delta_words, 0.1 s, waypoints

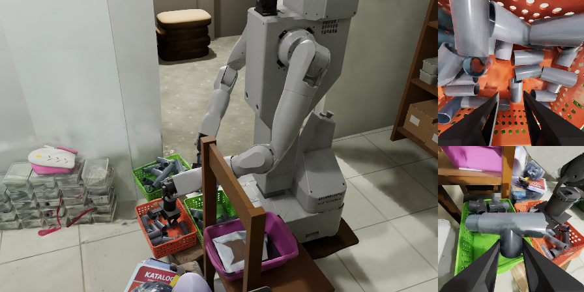R -81 1230 1478, -1 46 -89, -98 -16 -7, 38. L -235 1342 1343, -12 99 4, -58 -10 80, 44. Base. Camera 1411, 0 56 83, 100 0 0

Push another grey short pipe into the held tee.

R right 0 tipaway 0 close 38 L left 5 down 16 away 7 tipaway 2 cw 1 open 1 B500500501
